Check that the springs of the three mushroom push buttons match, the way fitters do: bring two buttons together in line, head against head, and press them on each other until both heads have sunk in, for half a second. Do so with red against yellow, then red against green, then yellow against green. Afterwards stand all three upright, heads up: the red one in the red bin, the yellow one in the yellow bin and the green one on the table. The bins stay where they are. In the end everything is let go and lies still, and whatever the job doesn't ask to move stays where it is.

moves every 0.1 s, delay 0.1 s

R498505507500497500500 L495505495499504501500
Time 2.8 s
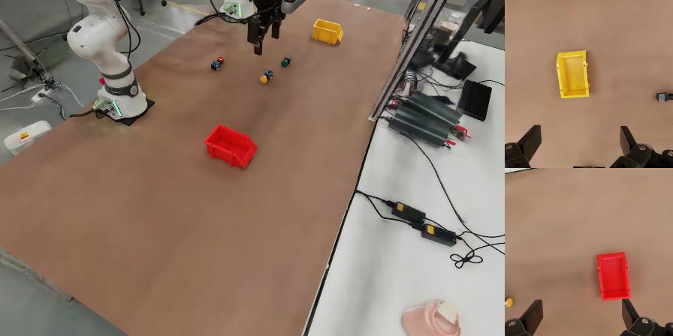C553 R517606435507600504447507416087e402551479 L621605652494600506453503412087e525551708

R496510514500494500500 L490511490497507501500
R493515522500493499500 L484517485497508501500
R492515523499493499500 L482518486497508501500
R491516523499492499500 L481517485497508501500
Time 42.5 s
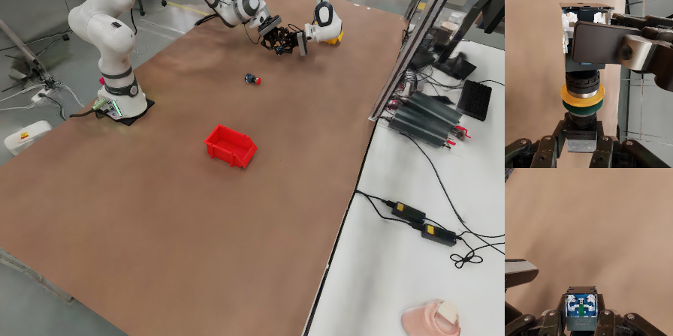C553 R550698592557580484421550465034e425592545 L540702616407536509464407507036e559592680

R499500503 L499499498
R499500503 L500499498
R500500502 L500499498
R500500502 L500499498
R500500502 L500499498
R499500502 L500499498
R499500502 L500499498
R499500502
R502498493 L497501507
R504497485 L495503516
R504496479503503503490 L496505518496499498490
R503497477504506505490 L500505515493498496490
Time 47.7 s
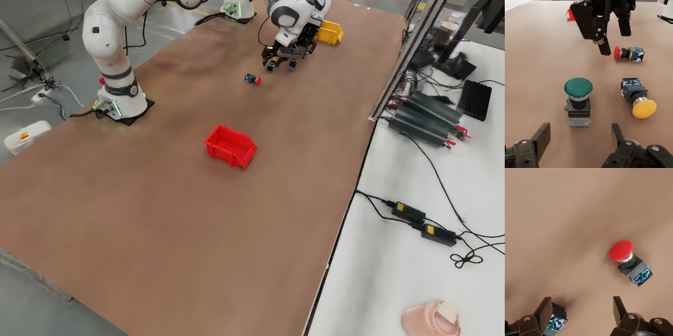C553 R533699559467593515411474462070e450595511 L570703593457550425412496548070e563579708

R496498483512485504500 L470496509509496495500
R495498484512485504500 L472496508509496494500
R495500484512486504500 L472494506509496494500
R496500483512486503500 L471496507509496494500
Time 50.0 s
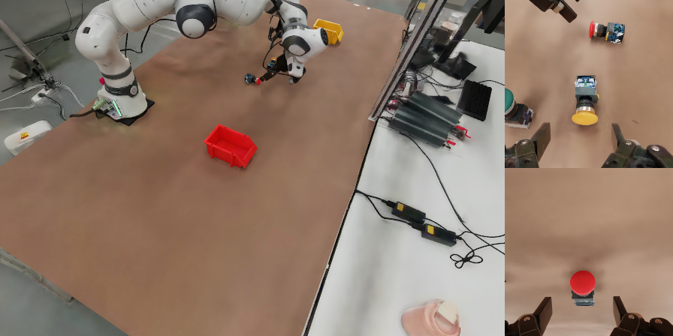C553 R526702541443575532450500413070e457607495 L545702597475575439407500537070e545564699

R491523507 L494522488
R489524509 L495523485500499499500
R489517508 L496518485e499512476
R491512506 L496513488e489504476
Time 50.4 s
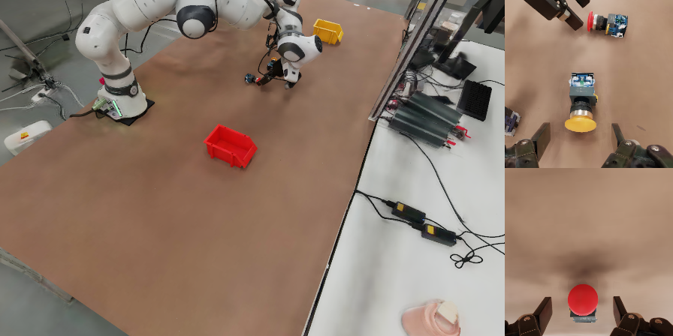C553 R522711544443575533450500413070e457607495 L543711592476575439407500536070e550571693

R495505502 L498504492
R498502500 L500501498
R500500500500499500460 L503500501499499500460
R500499500500499500460 L501500500499500501460e488493494
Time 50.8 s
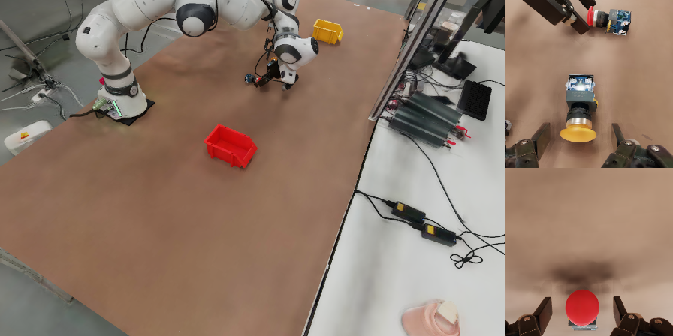C553 R521713545443575532450500413069e457606496 L542713590477576439407500536068e548572687

R500500500500500500460 L499499498500500501460e487493494
R500500499500500500460 L499498499500500500460
R500500499500500500460 L499498501500500500460
R500500500500500500460 L502499501499500500461
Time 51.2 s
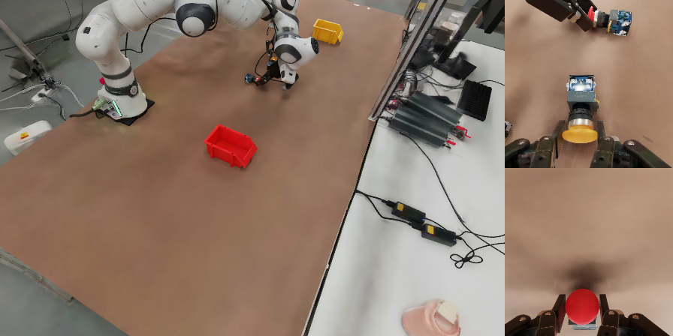C553 R521713545443575532451500413039e457606496 L542713590476576439407500536038e545571686

R500500500500500500463 L500499500500500500461
R500500500500500500463 L498499499500500500461
R500492500500500500463 L499491499
R500483500 L501482500
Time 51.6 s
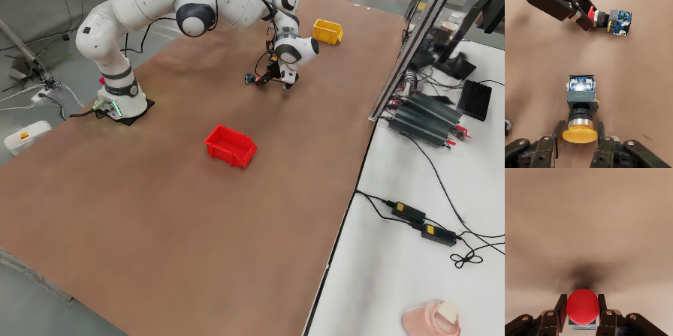C553 R521713545443575532451500413037e456605495 L542713590476575439407500536038e544570686

R498474494501498496490 L505474506504501498490
R496473488502498492490 L507473511507501496490e470474512
R492480478502498490490 L514479516509501495490e468475511
R490486475502497490490 L515485519509501496490
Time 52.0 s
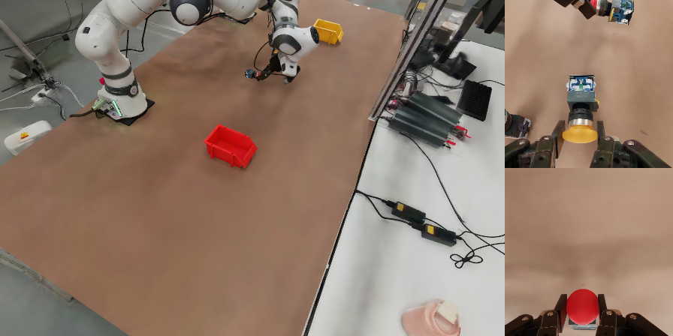C553 R521703541448579532453505412037e453594494 L545703592480580443407502536038e537563690

R490491475502497489490 L519490522510501496490
R491490475502497489490 L520489522510501496490
R490489475502497489490 L518488521510500495490
R490489475502496489490 L517489521510501495490
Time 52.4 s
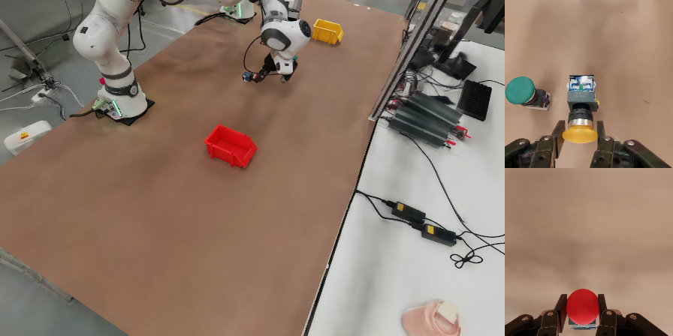C553 R517698530459585532459514410037e443579489 L553698600485588455407503537038e527556694

R490491475502496489490 L519491521510501495490
R490490475501497489490 L520491522510501496490
R492490474501497489490 L521490522509500496490
R491490474501496489490 L520489522509500495490
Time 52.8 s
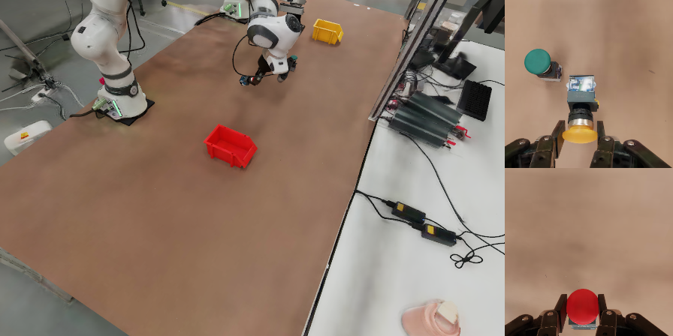C553 R514693519471590532468522408037e433568486 L561694609491594467408504539038e520552698

R490491475502496489490 L520490521510501495490
R491491474501496489490 L519491521510501495490
R491492474501496489490 L521491521510501495490
R491491475500496489490 L521490522510500495490
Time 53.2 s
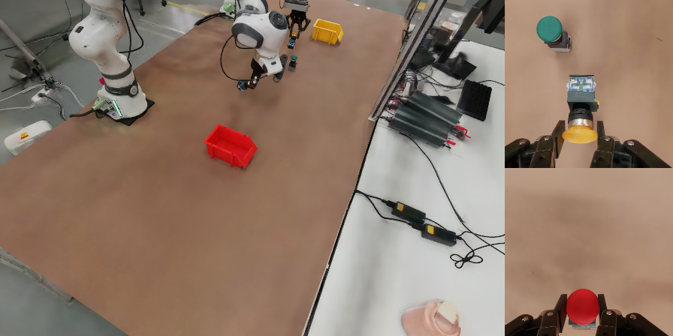C553 R511689507484594532478528407037e423560484 L570691618497598480409506541038e518550701

R491492475500496489490 L520490521510500495490
R491492474500496489490 L521490520510501495490
R491492475500496489490 L521492521510501496490
R491493473500496489490 L521492521510500496490
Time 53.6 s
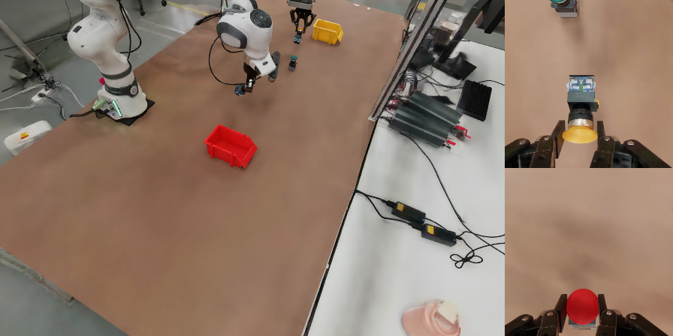C553 R508686496497595531488531405037e413554483 L578687627504600494410506543038e517550704

R491493474500496489490 L522491521509500495490
R491493473500496489490 L522491521509501495490
R491493473499496489490 L522492522510501495490
R491493473499496489490 L522492521510501495490
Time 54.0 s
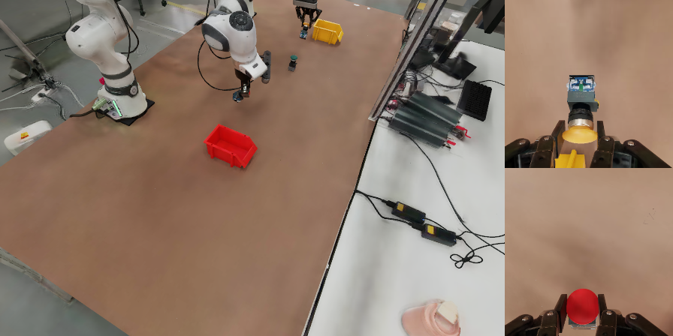C553 R505683485510595531499531405037e404551484 L587684636510599508411506545038e517550705

R491494474498496489490 L522493520510501495490
R491495473498496489490 L522494520510500496490
R491495473498496489490 L523494521510500496490
R492494473499496489490 L523494520509501495490
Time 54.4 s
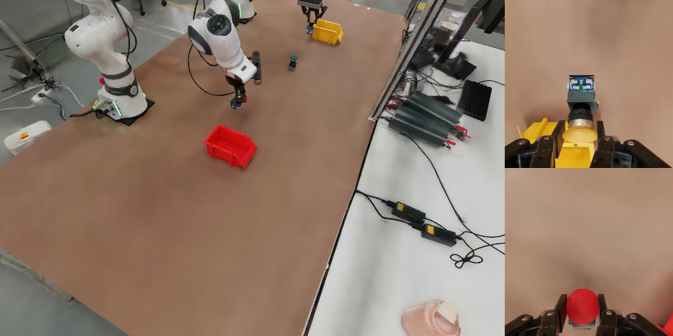C553 R502680473523593529510528404037e397549485 L596681644516596522411505546038e519550704

R491495472498497489490 L523494521509501495490
R491495473498497489490 L523495521510500495490
R491496474498496489490 L524495520510500496490
R492495473498496489490 L523495519510501496490
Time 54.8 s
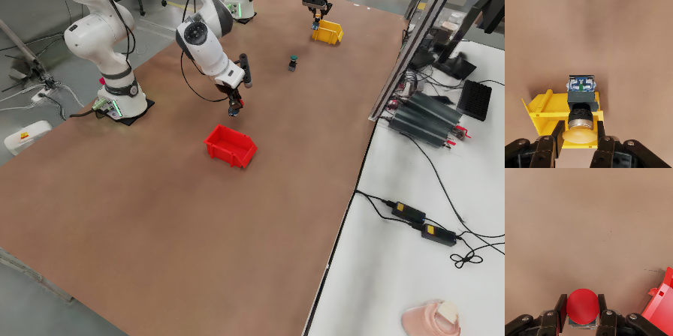C553 R499678461536589529519523405037e393548485 L605679653523591534412504548038e522551703

R492496472497496489490 L523494521510501496490
R491495473497496489490 L523494521510500495490
R491495474497497490490 L523495520509500495490
R491495473497497490490 L523495520509501495490
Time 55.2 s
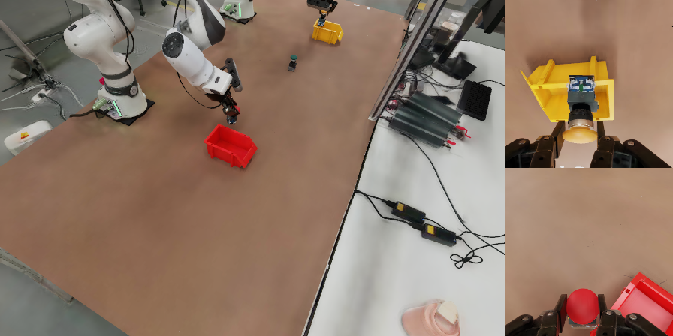C553 R495676449548583527528515405037e390548484 L614677662528584547413502549038e525553701

R492496474497496490490 L521495520509501496490
R494497478498497491490 L519496517508500497490
R495498483499498493490 L514498512506500497490
R498499487498498494490 L509500507505500498490
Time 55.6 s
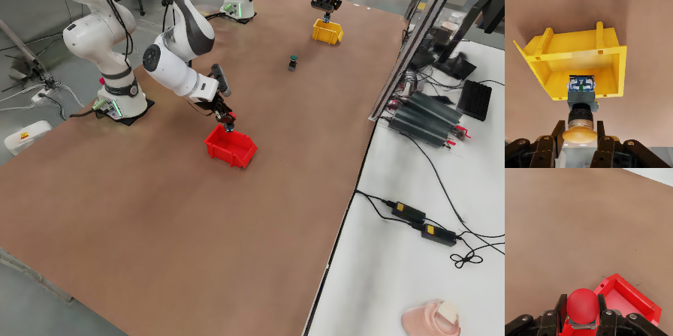C553 R492675439558577526533507406037e389548482 L622675670533576556413501550038e528554699

R498499489498498495490 L504501504503500499490
R498499490499499496490 L504502502502500499490
R498500491499499496490 L504502503502500499490
R499500492499499496490 L503502503
